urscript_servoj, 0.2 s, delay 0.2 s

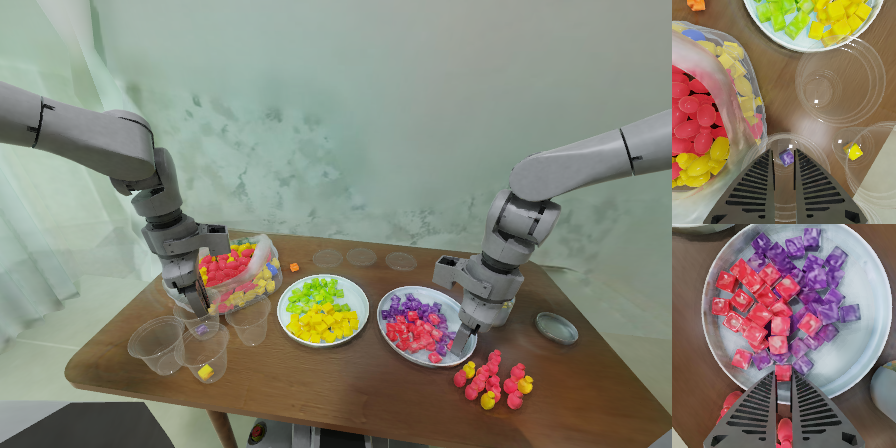R joints 40 -54 -147 -118 105 -55 -8, 139 -258 23, 3 2 -100, 74 -67 1, 18. L joints -45 57 149 -111 -57 48 -39, 200 316 66, 2 -5 -100, -93 -37 0, 27. Base. Camera -241 26 555, 86 -2 -50, -1 -100 2
servoj([0.7022, -0.9354, -2.5587, -2.0673, 1.8367, -0.9522, -0.1414]) # right
rq_move(216) # right
servoj([-0.7866, 1.0026, 2.5926, -1.9374, -0.9884, 0.8452, -0.6738]) # left
rq_move(197) # left
set_base([0.000, 0.000, 0.0000])

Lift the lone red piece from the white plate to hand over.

servoj([0.7022, -0.9350, -2.5588, -2.0709, 1.8414, -0.9512, -0.1468]) # right
rq_move(228) # right
servoj([-0.7867, 1.0026, 2.5926, -1.9404, -0.9893, 0.8464, -0.6749]) # left
